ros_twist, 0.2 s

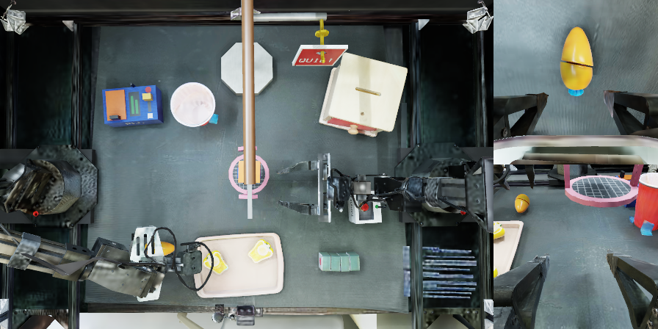R -4 -83 97, 0 98 -18, 100 0 1, 59. L -158 238 66, -1 25 -97, -100 -4 0, 59. Camera 19 -3 861, 4 0 -100, 0 -100 0

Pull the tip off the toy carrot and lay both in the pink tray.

right_twist: {linear: {x: 0.000, y: 0.000, z: 0.000}, angular: {x: 0.00, y: 0.00, z: 0.00}}
right_gripper: {position: 0.060}
left_twist: {linear: {x: 0.001, y: 0.001, z: -0.003}, angular: {x: 0.00, y: 0.00, z: 0.00}}
left_gripper: {position: 0.060}
